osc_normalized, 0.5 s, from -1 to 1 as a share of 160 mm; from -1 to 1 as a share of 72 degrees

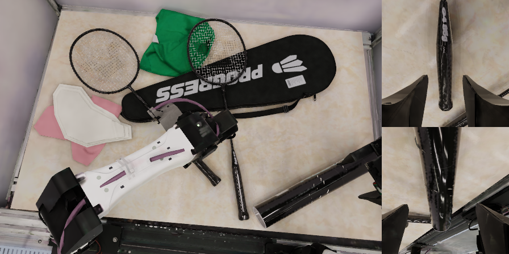R 228 -398 130, -2 3 -100, -84 -54 0, 86. L 266 33 77, 21 23 -95, 76 -65 1, 45. Camera 154 23 771, 25 2 -97, 10 -99 0

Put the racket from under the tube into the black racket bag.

[0.001, 0.000, -0.006, 0.001, 0.003, -0.004, -1.00, -0.009, 0.012, -0.230, 0.000, 0.000, 0.000, -0.01]
